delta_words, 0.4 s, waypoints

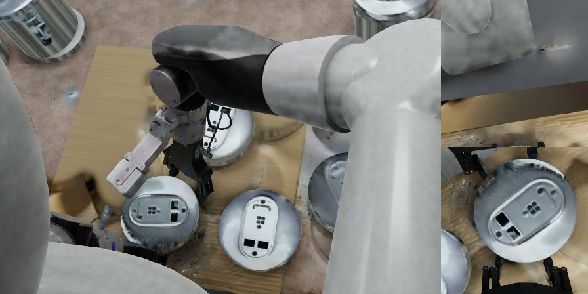R -210 845 333, -21 95 -24, -76 0 66, 61. L -283 839 213, 7 97 22, -94 -1 35, 59. Camera 869, -16 89 42, 98 18 0

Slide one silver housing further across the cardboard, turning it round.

R left 5 up 4 near 6 tipnear 1 tipleft 1 close 5 L right 5 up 6 away 8 tipaway 1 tipright 1 close 3
